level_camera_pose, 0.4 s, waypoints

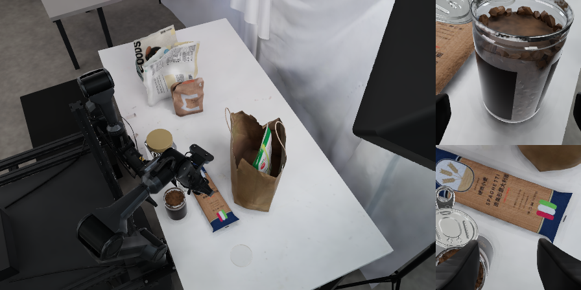R -66 1002 572, 20 95 24, 77 0 -63, 44. L -187 1148 618, 66 46 -59, -65 -4 -76, 99. Camera 1217, 0 81 59, 100 0 0
R483751393520595524577500437044 L453787405566546441435496424099

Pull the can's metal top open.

R483751393519595525577501436044 L455783403568541439434497425100
